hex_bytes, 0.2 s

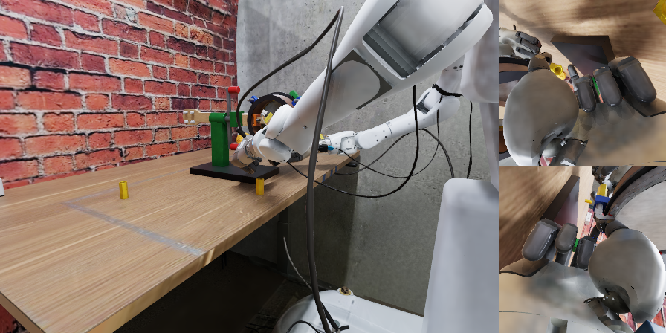R 96 142 962, -52 4 -85, 74 -47 -48, 0, tips -54 -160 221, -56 -164 221, -30 -140 134, -6 -137 139, 10 -146 127. L 52 168 858, 51 58 63, -85 24 47, 35, tips -61 148 219, -59 193 219, -28 153 120, -7 157 116, 12 161 110. Camera 242, 0 22 98, 100 0 0

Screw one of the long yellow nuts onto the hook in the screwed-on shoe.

800800800800800800FFF8008008008008008008008008008008008008008008007FB8047F791D81B69999A800800800800800800800800800800800800800800800
